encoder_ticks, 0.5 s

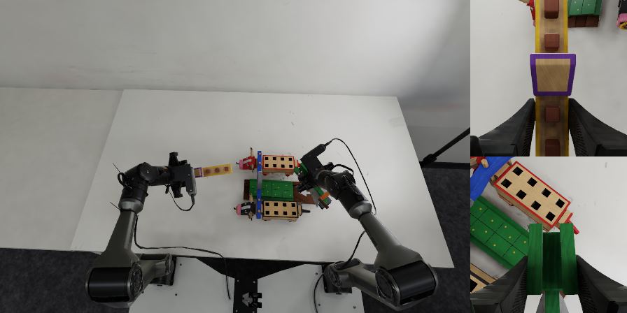R joints 17 75 -51 0 38 -21, 311 -195 165, 50 16 -85, 58 -79 19, 42. L joints 4 70 -53 -33 57 103, 283 213 196, 42 -41 -81, -91 -16 -39, 31. Camera -81 34 996, 48 3 -88, 4 -100 -1
2246,2898,1471,2052,2485,1805,42,2093,2843,1450,1669,2696,3222,31

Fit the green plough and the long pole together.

2348,2870,1430,2139,2489,1575,0,1984,2795,1438,1644,2702,3278,0
